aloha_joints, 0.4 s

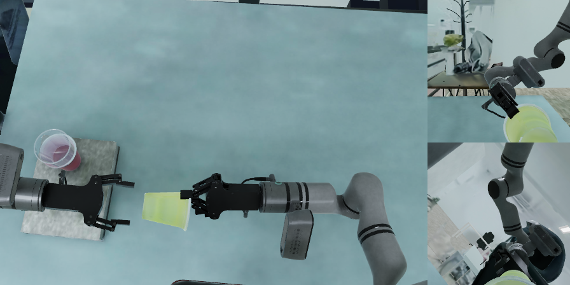R joints 27 117 -101 -47 -57 -85 14, 264 67 204, -8 99 8, 64 -1 77, 3. L joints -15 -81 106 46 42 103 -62, 245 176 200, 0 -98 -17, -100 0 0, 63. Camera 126 6 963, 30 2 -95, 7 -100 0
[-0.260, -1.416, 1.850, 0.804, 0.736, 1.793, -1.084, 0.98, 0.473, 2.043, -1.756, -0.825, -0.990, -1.485, 0.236, 0.05]

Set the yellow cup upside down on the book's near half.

[-0.219, -1.460, 1.866, 0.970, 0.755, 1.656, -1.141, 1.00, 0.473, 2.043, -1.757, -0.825, -0.990, -1.484, 0.236, 0.00]
